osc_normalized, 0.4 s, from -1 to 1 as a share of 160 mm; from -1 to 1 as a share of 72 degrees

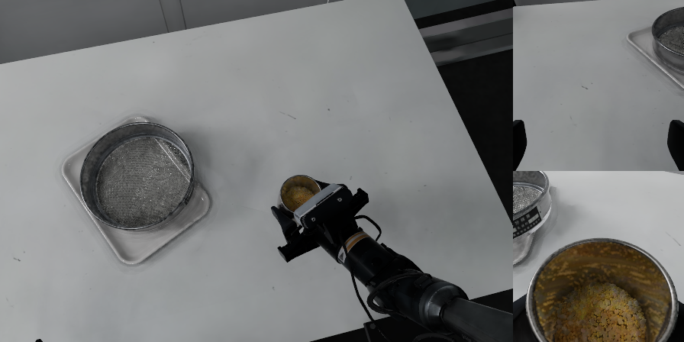R 312 -167 98, 81 34 -48, 38 -92 0, 74. L 172 300 129, 90 5 -42, 2 -100 -8, 100. Camera 114 -47 765, 37 -9 -93, -23 -97 0

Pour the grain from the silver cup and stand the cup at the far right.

[-0.001, -0.003, -0.003, 0.000, 0.000, 0.000, 0.33, 0.000, 0.000, 0.000, 0.000, 0.000, 0.000, -1.00]
